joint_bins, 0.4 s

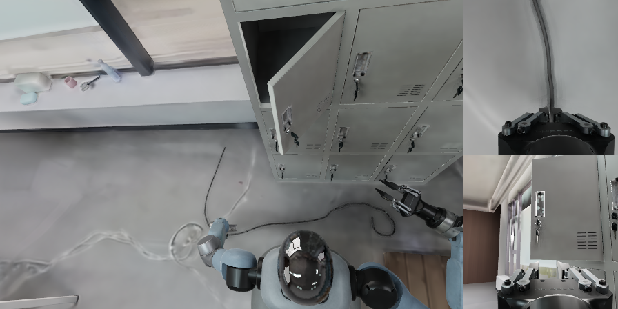R joints -107 39 99 127 89 -16 -57, 294 -231 983, 45 86 24, 88 -47 0, 30. L joints 44 -55 29 -30 22 1 27, 215 507 23, -2 13 -99, -99 -11 1, 6. Camera 4 1 1953, 36 25 -90, 10 -97 -23

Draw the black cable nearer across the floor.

128 128 128 128 128 128 128 77 129 128 128 127 128 131 128 76
